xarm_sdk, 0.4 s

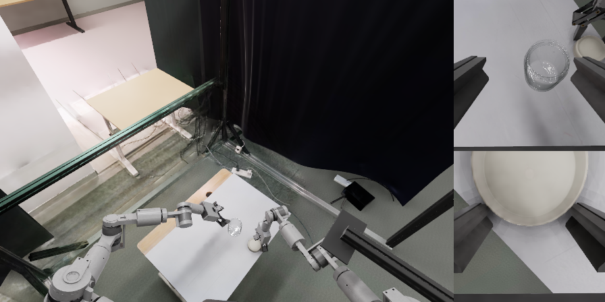R 503 -166 11, 0 0 -100, 95 31 0, 66. L 576 53 190, 32 -56 -77, -87 -49 0, 73. Camera -77 36 1459, 67 3 -74, 8 -100 3
right.set_servo_cartesian([503.2, -165.9, 11.4, -179.8, -0.1, 108.2])
right.set_gripper_position(759)
left.set_servo_cartesian([576.0, 52.9, 189.7, -179.8, -40.0, -60.9])
left.set_gripper_position(836)

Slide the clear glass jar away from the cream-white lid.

right.set_servo_cartesian([504.9, -164.9, 9.7, -179.9, -0.1, 108.7])
right.set_gripper_position(702)
left.set_servo_cartesian([565.0, 78.0, 204.8, -179.5, -39.7, -61.1])
left.set_gripper_position(850)
